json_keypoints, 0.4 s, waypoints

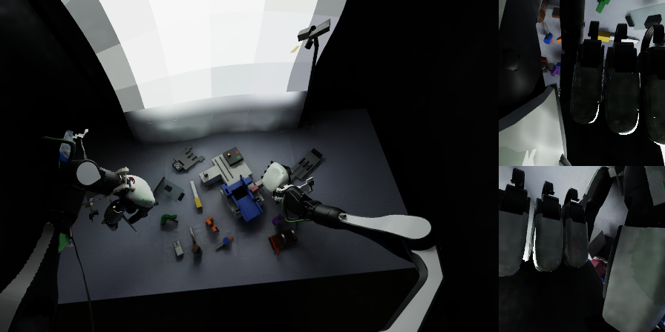R 514 -161 10, -7 17 -98, -83 -56 -4, 17, tips 52 95 64, 56 56 69, 21 75 0, 32 74 -16, 44 72 -32. L 375 334 196, -75 18 -64, 43 -60 -67, 33, tips 37 -102 68, 39 -47 75, 15 -76 5, 30 -74 -7, 46 -73 -20. Camera 135 9 953, 45 -5 -89, -11 -99 0
{"right": {"points": [522.4, -181.2, 128.1, 529.5, -150.4, 10.8, 499.0, -171.1, 9.4], "thumb": [51.5, 95.2, 63.7], "index": [56.3, 56.3, 68.9], "middle": [20.9, 75.2, 0.1], "ring": [32.0, 74.0, -15.8], "little": [43.9, 72.3, -32.3]}, "left": {"points": [465.0, 312.8, 271.9, 386.4, 318.3, 177.5, 363.6, 350.4, 213.6], "thumb": [37.0, -102.4, 67.9], "index": [39.4, -47.2, 74.8], "middle": [15.5, -75.6, 4.8], "ring": [30.5, -74.4, -7.1], "little": [45.8, -72.9, -19.7]}}

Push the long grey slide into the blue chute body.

{"right": {"points": [512.6, -169.0, 164.3, 523.0, -136.5, 47.3, 487.4, -160.6, 45.4], "thumb": [51.5, 95.5, 63.8], "index": [56.3, 56.6, 68.7]}, "left": {"points": [465.0, 312.8, 271.8, 387.6, 316.5, 175.6, 362.3, 352.1, 215.5], "thumb": [37.0, -101.7, 67.8], "index": [39.4, -47.7, 74.7]}}
